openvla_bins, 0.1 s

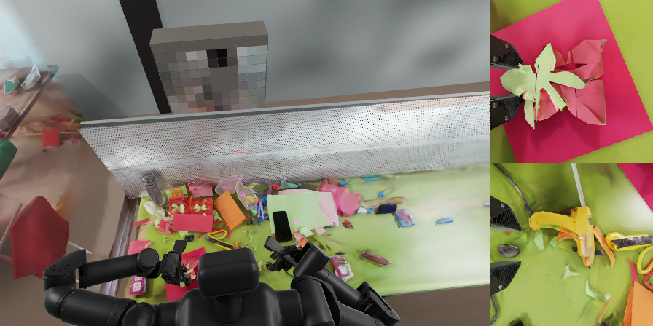R 122 452 1178, -38 41 83, 46 -69 56, 39. L -278 541 1154, 2 63 78, 100 3 -5, 33. Camera 1264, -3 -63 -77

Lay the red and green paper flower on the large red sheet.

128 128 128 128 128 128 90 128 130 129 128 128 128 51
